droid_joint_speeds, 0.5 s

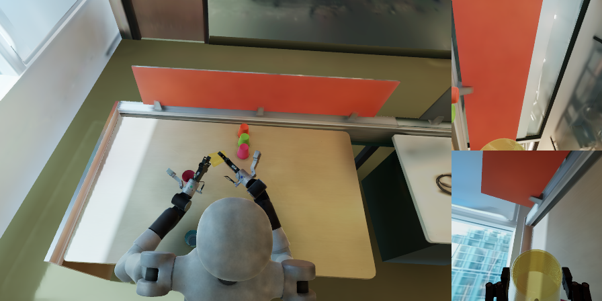R joints 22 5 -20 -85 88 25 -16, 585 50 219, 73 67 -14, 11 -32 -94, 63. L joints -16 32 37 -88 -128 0 -23, 563 119 232, 87 -43 24, -19 16 97, 2. Camera -100 22 1344, 54 1 -84, 6 -100 3

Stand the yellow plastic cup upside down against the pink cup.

[0.04, 0.09, -0.10, 0.02, 0.10, -0.08, 0.02, 0.33, 0.01, -0.01, -0.02, 0.00, 0.02, 0.01, 0.00, 0.68]
